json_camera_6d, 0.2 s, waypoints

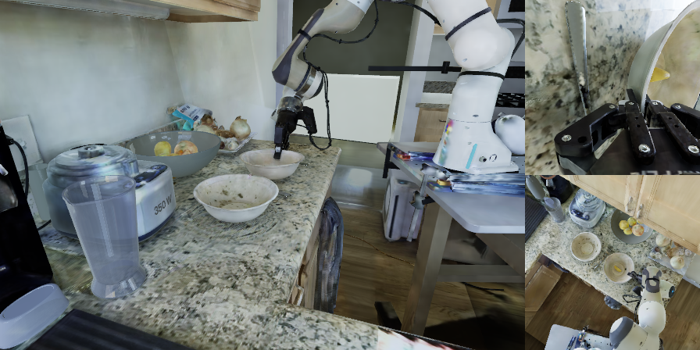R 52 -63 1092, -24 91 -35, -25 -41 -88, 11. Camera 384, 0 -93 -37
{"arm": {"position": [0.052, -0.063, 1.092], "rotation": [0.936, 0.124, -0.329, -0.254, -0.407, -0.877], "gripper": 0.011}}

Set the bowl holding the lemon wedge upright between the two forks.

{"arm": {"position": [0.050, -0.060, 1.092], "rotation": [0.937, 0.132, -0.324, -0.248, -0.403, -0.881], "gripper": 0.011}}
